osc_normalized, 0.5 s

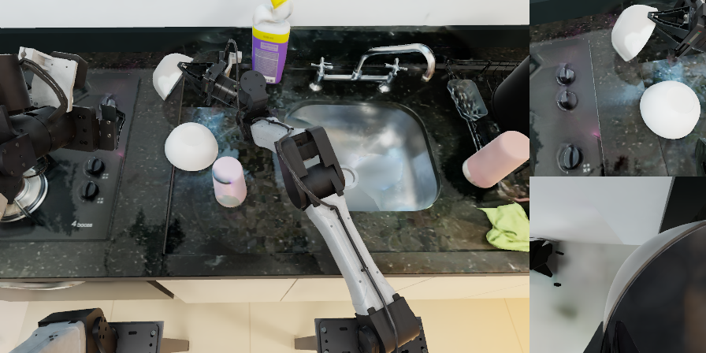R 587 139 272, 39 89 23, 8 22 -97, 6. L 346 252 406, 75 -11 -65, -15 -99 -1, 98. Camera -5 -8 870, 45 -6 -89, -2 -100 5

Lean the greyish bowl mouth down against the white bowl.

[0.001, -0.002, -0.036, 0.000, 0.000, 0.000, 1.00, 0.000, 0.000, 0.000, 0.000, 0.000, 0.000, -1.00]
